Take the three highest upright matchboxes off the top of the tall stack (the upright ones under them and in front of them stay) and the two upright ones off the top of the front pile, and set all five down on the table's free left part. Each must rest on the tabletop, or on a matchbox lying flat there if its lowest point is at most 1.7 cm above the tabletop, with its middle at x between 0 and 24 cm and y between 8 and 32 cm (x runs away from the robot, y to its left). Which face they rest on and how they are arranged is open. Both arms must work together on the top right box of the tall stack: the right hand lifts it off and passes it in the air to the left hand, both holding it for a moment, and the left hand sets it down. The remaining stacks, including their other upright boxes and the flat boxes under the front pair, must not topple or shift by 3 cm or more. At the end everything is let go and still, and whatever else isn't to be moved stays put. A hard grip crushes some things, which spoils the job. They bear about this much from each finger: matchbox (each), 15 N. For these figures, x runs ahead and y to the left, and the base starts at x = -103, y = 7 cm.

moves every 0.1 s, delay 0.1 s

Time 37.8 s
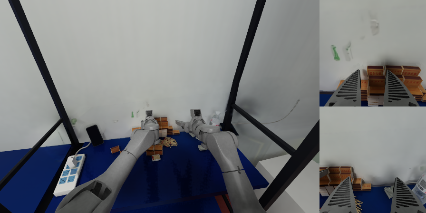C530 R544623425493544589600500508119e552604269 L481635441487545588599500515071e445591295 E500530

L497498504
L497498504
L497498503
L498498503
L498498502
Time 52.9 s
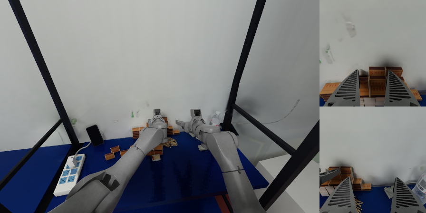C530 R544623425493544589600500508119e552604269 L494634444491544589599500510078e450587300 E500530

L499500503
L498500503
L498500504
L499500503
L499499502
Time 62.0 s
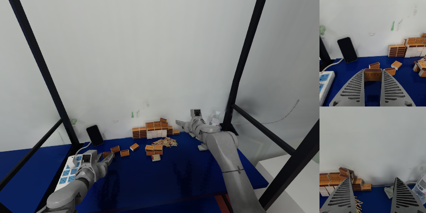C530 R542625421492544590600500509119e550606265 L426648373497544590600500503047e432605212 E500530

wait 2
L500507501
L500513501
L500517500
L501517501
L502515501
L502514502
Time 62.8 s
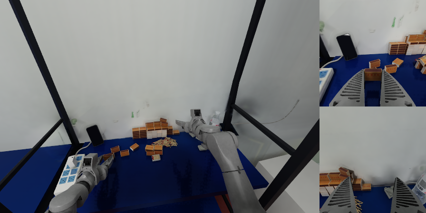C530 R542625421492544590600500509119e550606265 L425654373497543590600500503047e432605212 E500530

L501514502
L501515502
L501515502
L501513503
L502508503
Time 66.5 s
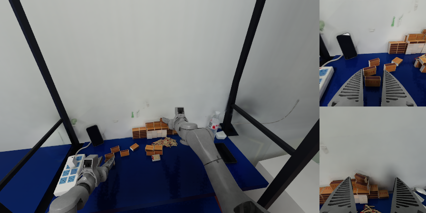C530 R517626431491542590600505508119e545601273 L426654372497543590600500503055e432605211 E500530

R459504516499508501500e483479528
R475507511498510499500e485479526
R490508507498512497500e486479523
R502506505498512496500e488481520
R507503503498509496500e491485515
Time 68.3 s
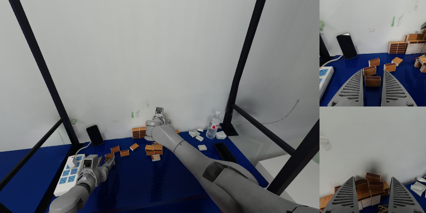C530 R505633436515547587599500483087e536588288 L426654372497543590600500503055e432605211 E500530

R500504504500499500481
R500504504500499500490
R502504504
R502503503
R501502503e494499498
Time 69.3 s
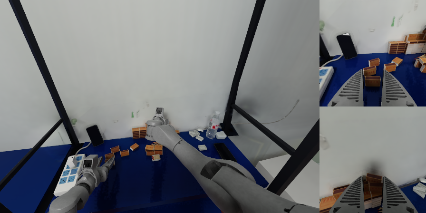C530 R504635438514547587599500485055e534587289 L426654372497543590600500503055e432605211 E500530

R503503504
R503502504
R503502504
R503502504
R503501503
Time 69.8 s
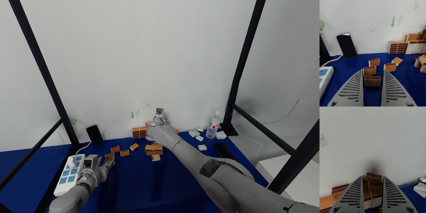C530 R505636438514547587599500485055e533586290 L426654372497543590600500503055e432605211 E500530

R503500502
R503500502
R503501502
R503501502
R502501501
hold
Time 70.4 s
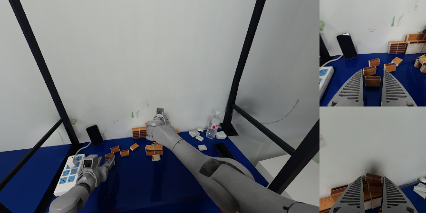C530 R505636439514547587599500484055e533586290 L426654372497543590600500503055e432605211 E500530

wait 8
R500503502
R500504503
R500501505
R500499505
R500499505
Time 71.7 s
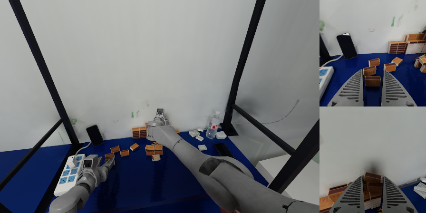C530 R506637440514547587599500484055e533585290 L426654372497543590600500503055e432605211 E500530

R500500504
R500499504
R500499504
R500499504
R499499504
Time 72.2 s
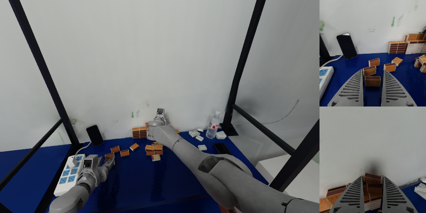C530 R506638441514547587599500484055e532584291 L426654372497543590600500503055e432605211 E500530

R499499504
R500499504
R500499504
R500499504
R499499504
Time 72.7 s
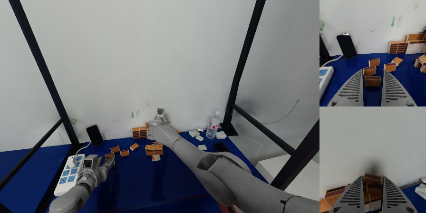C530 R506638442514547587599500484055e531582292 L426654372497543590600500503055e432605211 E500530

R500499504
R499499503501500501490
R499498502501500501490
hold
hold
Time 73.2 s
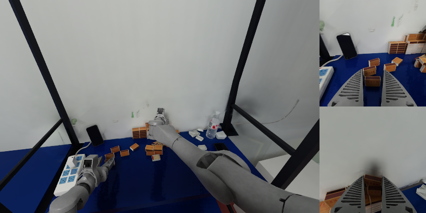C530 R506638443513547587599500485049e531582293 L426654372497543590600500503055e432605211 E500530

hold
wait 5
R500495501
R500489501
R501492500
R501493499
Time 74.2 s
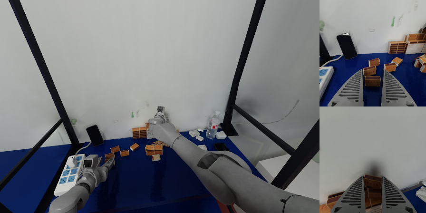C530 R506634443513546588599501485049e532582293 L426654372497543590600500503055e432605211 E500530

R501491498
R501490498
R501493494
R502495490
R502496487
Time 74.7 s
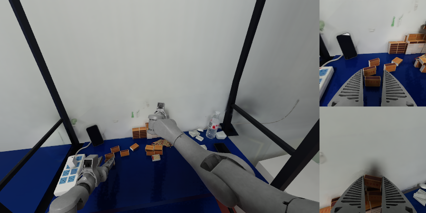C530 R506628442513546588599501484049e534584292 L426654372497543590600500503055e432605211 E500530

R502497487
R502497487
R502497489
R501501493
R501504497e496501498
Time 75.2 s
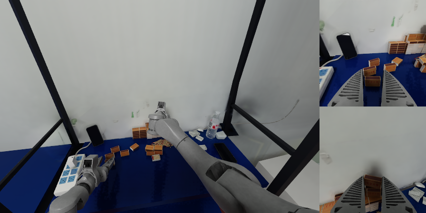C530 R507624437513546588599501484049e537589288 L426654372497543590600500503055e432605211 E500530

R501504499e495499499
R496504498
R497503499
R498502500
R498502500
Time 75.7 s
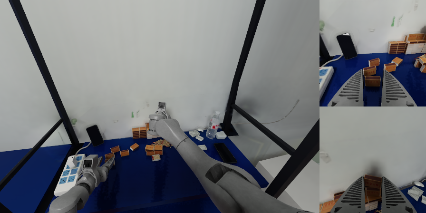C530 R507625436514546588599501484049e536589288 L426654372497543590600500503055e432605211 E500530

hold
hold
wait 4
R498500502e500500502
R492501503500496502500e505501503
R481500505500491504500e513503505
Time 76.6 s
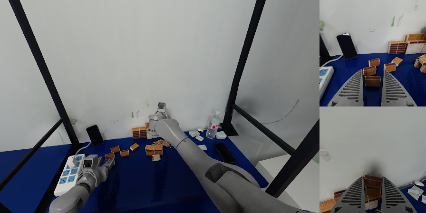C530 R506625436512547587599501485049e537589288 L426654372497543590600500503055e432605211 E500530

R474503505500488506500e521504507
R468503504500484508500e527504509
R466501501500482509500e533504510
R464502493499480510500e539503510
R464502484497478512500e543501510
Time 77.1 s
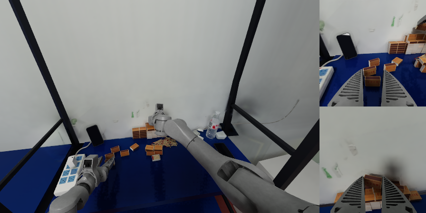C530 R488629435481548585598515513049e549591291 L426654372497543590600500503055e432605211 E500530

R468502475496478513500e547499509
R473501465494478513500e549496507
R481499458493479514500e551493505
R489496452492481515500e552491502
R499491451490483516500e551489499
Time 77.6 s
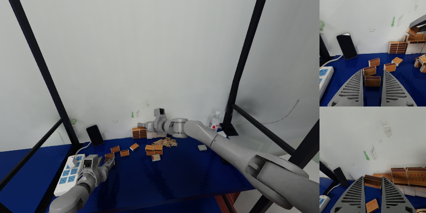C530 R469631415437546562577543547049e571589293 L426654372497543590600500503055e432605211 E500530

R507484452490485517500e548486497
R512480455490488517500e546485494
R518476462490492516500e541485492
R521472470491494515500e536485492
R521473476492496514500e531486492
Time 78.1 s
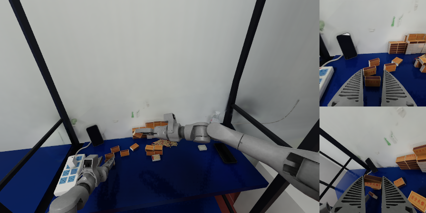C530 R470621389412531536546572551049e593583290 L426654372497543590600500503055e432605211 E500530

R520475483494498512500e525488492
R516480490496499509500e518491494
R510488496498500505500e510494497
R505495500e505497499
R502498501
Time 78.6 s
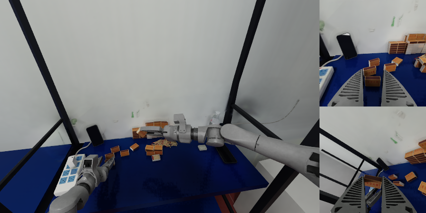C530 R477612381407519530532583546049e603579287 L426654372497543590600500503055e432605211 E500530

R500498502
R499498502
hold
hold
hold
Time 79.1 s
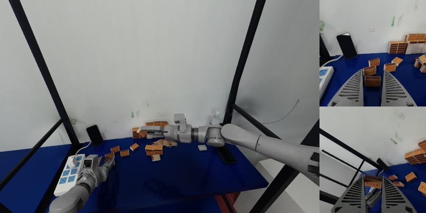C530 R478612382407519531532583546049e603579287 L426654372497543590600500503055e432605211 E500530

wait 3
L505499503500502500500e498500502
L518494511502507498500e491501507
L533486519505514495500e482500514
L546476524507521494500e473499520
L550467523508525494500e467497526
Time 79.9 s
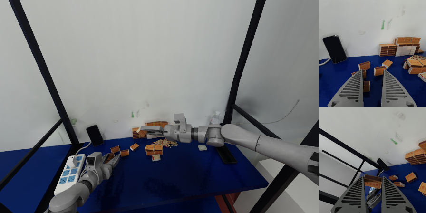C530 R477611382407519531532583546049e603579287 L437651376513540591599495488055e427604214 E500530

L550459518509527494500e463494530
L546454510510528494500e461490531
L538450501510528495500e462487532
L528450494509527497500e464485531
L519452489509524498500e468483528
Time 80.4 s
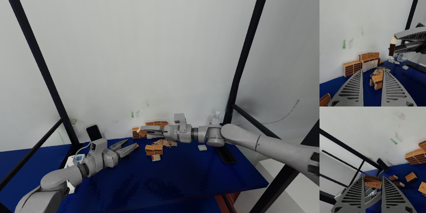C530 R477611382407519531532583546049e603579287 L460632379556524579583488445055e411601226 E500530

L510458488508519499500e474484523
L504468490506514500500e481486518
L501479494503509500500e488491512
L499491499502503500500e495496506
L499497502
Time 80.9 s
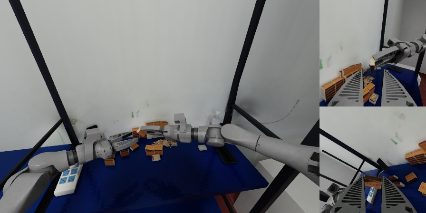C530 R477611382407519531532583546049e603579287 L467613373579514560561493421055e400594236 E500530

L499499502
hold
hold
L503501504500500500469
L507502506500500500469
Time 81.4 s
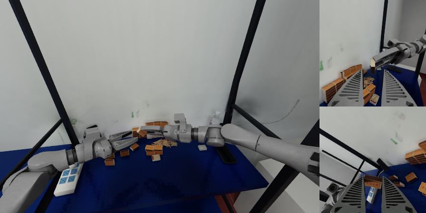C530 R477612382407519531532583546049e603579287 L467613373579513560561493421047e400594236 E500530

L507501508500500500486
L506501508
L506502508
L505502507
L504502507
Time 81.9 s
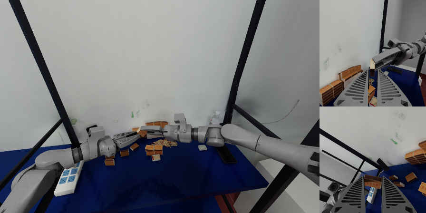C530 R477612382407519531532583546049e603579287 L471613376579513559561493421023e401595239 E500530

L504502506
L504502505
L503502505
L502502504
L502502504
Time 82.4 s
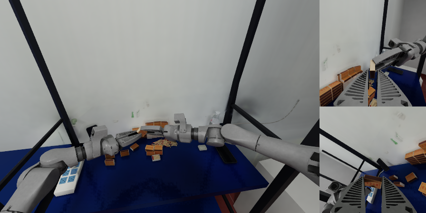C530 R477612382407519531532583546049e603579287 L473613377579513560561493421023e402595241 E500530

L503503504
L502502504
L502502504
L502502504
L502502504
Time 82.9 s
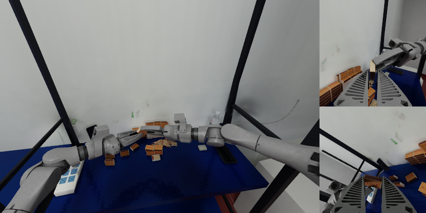C530 R477612382407519531532583546049e603579287 L474613378579513560561493421023e402596242 E500530

L501502504
L501502503
L502502503
L502503503
L502502504
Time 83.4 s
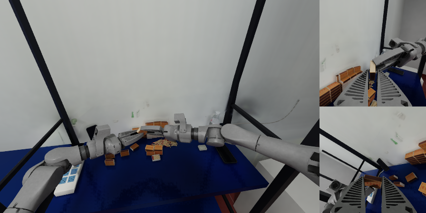C530 R477612382407519531532583546049e603579287 L475614379579513560561493421023e402596243 E500530

L502502504
L502501504
L501502503
L500502502500499501490
L500502502500499501490
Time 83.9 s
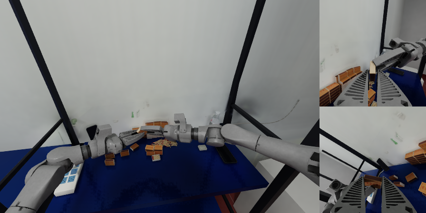C530 R477612382407519531532583546049e603579287 L476614380579513560561493421021e403596243 E500530

L501502501500500501494
L500502501
hold
hold
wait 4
R500500500500500500527
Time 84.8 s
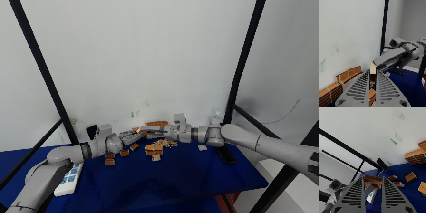C530 R477612382407519531532583546049e603579287 L476614380579514560561494421015e403596243 E500530

R500500500500500500527
R501501501500500500516
R501501501
R501501501
R501502501
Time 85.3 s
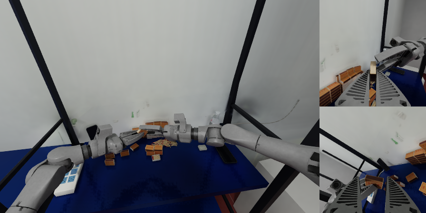C530 R477611381407519531532583546074e605578285 L476614380579514560561494421015e403596243 E500530

R501501501
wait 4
R514497495499500501500e510500491
R544488479499501502500e531495469
R562485459499500500500e547488450
R552496456499499497500e540485455
R525507473498499497500e519491476
R506507490
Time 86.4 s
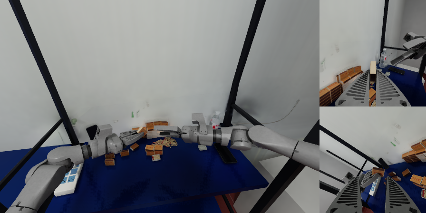C530 R497604370407518531532582547074e617574272 L476614380579514560561494421015e403596243 E500530

R500502497
R499501498
R499501498
hold
hold
hold
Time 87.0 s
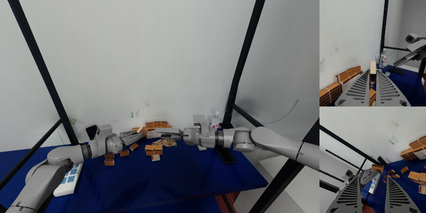C530 R497605368407519531532582546074e618574271 L476614380579514560561494421015e402595245 E500530

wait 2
L497533500494502508500e493494510
L473604498482505528500e479478529
L427650493473504544500e469464542
L435589497483500529500e479474527
L442545499490498519500e487481516
L468526497494499511500e494490508
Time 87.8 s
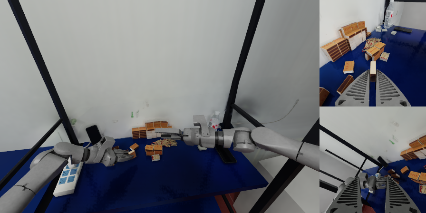C530 R497605368407519531532583546074e618574271 L458656378566559547559498419015e395587255 E500530

L484510500498499505500
L498502500
L499502500
L499502499
L499502499
L499502499
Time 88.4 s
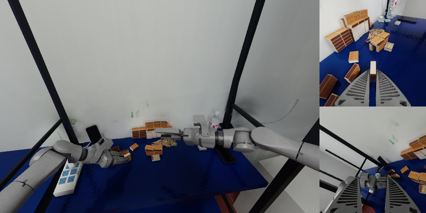C530 R497605368407519531532583546074e618574271 L451662378560567545560500420015e393584257 E500530

L499502500
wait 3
L500506500
L500510501
L501509501
L501504502
L502501502500500499529
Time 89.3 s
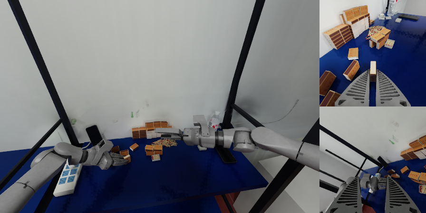C530 R497605368407519531532583546074e618574271 L450665377559567545560500420015e394585257 E500530

L502500502500500499529
L502499501500500499517
L503499501
L503499501
L503499500
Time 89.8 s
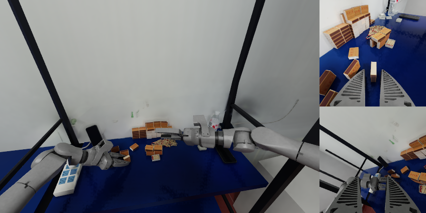C530 R497605368407519531532583546074e618574271 L450666378559567545561500420043e394585257 E500530

L502499500
L502493500
L502487500
L499485500
L499487499
L499489499
L499488499
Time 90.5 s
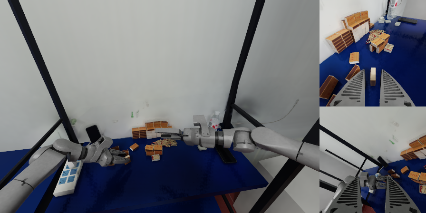C530 R497605368407519531532583546074e618574271 L451660378560567545560500420043e393584257 E500530

L498487499
L498486499
L499486499
L499489499
L499495499
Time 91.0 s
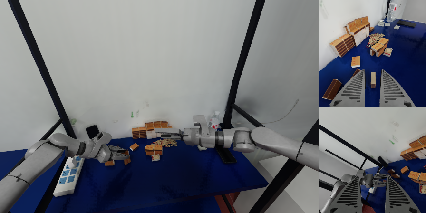C530 R497605368407519531532583546074e618574271 L451653378560567545560500420043e391582257 E500530

L499499499
hold
hold
hold
hold
